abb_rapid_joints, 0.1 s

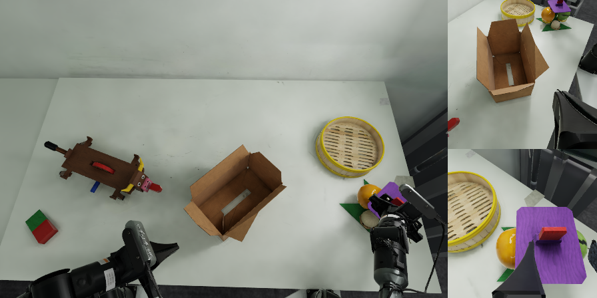R joints -24 66 -38 -42 28 56, 251 -486 170, 48 -56 -68, -75 -66 1, 60. L joints -63 43 -59 4 57 -4, 118 101 315, 39 -69 -61, -86 -50 2, 0. Camera 62 -21 943, 42 2 -91, 2 -100 -2
T_ROB_R: MoveAbsJ [-23.6,65.9,-37.6,-42.3,28.5,55.6], vmax, fine, tool0;
T_ROB_R: g_MoveTo 59.7;
T_ROB_L: MoveAbsJ [-63.2,43.0,-58.5,3.7,57.1,-4.2], vmax, fine, tool0;
T_ROB_L: g_MoveTo 0.0;

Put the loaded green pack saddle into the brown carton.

T_ROB_R: MoveAbsJ [-25.4,69.7,-37.3,-47.0,23.7,60.1], vmax, fine, tool0;
T_ROB_R: g_MoveTo 60.2;
T_ROB_L: MoveAbsJ [-63.3,43.6,-58.1,2.9,56.3,-3.6], vmax, fine, tool0;
